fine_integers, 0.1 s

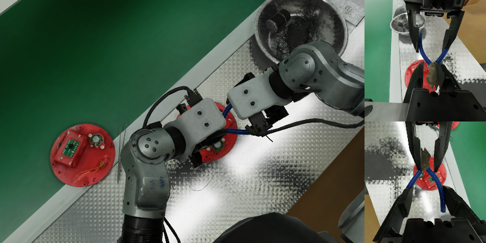R 222 -206 92, 22 47 -85, 95 -29 8, 56. L 233 -163 95, -18 -81 -56, -97 25 -6, 23. Camera 126 24 729, 23 -22 -95, -68 -73 0
22165,-20616,9224,-22323,-16928,-6988,5590,23305,-16344,9481,13642,-18284,7964,2300

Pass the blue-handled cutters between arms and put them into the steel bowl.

22156,-20600,9215,-22328,-16927,-6983,1453,23302,-16344,9473,13644,-18284,7967,5168
